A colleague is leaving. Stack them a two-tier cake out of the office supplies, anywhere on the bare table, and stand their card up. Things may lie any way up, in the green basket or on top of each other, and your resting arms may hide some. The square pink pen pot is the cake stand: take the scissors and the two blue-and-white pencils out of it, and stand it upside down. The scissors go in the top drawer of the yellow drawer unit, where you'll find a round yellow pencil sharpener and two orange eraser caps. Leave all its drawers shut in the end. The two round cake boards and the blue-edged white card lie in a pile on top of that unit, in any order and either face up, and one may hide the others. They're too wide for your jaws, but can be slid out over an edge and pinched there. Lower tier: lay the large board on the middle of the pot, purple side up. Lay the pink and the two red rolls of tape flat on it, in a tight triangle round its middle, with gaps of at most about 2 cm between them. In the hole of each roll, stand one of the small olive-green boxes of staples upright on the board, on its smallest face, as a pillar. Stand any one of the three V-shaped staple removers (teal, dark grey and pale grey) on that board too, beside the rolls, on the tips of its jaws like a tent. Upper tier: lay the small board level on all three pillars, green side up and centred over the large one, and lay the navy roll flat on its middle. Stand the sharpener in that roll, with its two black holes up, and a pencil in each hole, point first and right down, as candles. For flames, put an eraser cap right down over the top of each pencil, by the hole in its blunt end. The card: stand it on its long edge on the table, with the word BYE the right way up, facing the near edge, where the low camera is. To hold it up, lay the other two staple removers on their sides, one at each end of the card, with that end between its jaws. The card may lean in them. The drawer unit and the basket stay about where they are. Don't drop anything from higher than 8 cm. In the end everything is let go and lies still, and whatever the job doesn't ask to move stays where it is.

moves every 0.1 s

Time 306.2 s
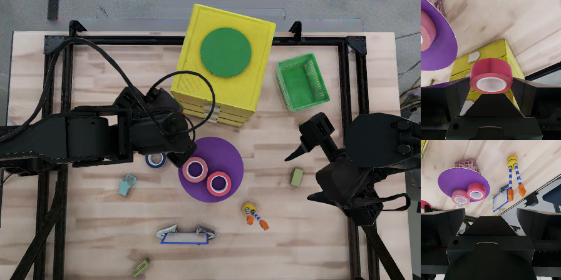C585 R543612241447580471550501413078 L483634272532588535427500568058

L538489480500495500490
L538492477500495499490
L535495476500495499490
L532498475501495499490
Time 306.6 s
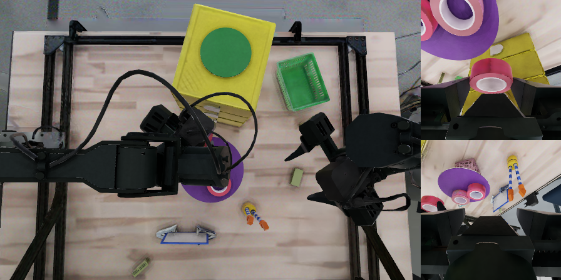C585 R543612241447580471550501413078 L498631263530587538422500563058

L528500475501496499490
L524502477501496499490
L519502480500497499490
L513503485
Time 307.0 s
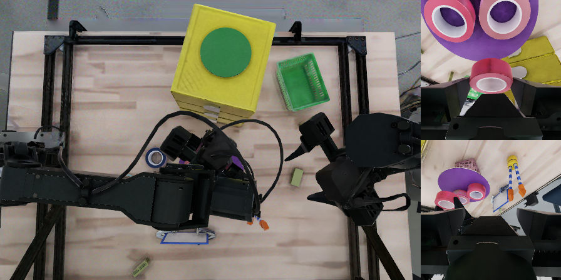C585 R543612241447580471550501413078 L507632254529587540419500559058

L507501490501499499490
L503501496
hold
hold
